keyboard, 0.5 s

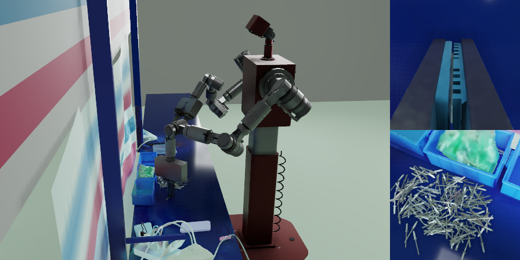R -95 638 1772, -50 71 -49, -54 18 82, 74. L -105 853 1516, 0 100 0, 83 0 -56, 1. Camera 866, 0 34 94, 100 0 0

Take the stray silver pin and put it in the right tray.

R> a8 r15 w16 i9 e1 j2 L> x1
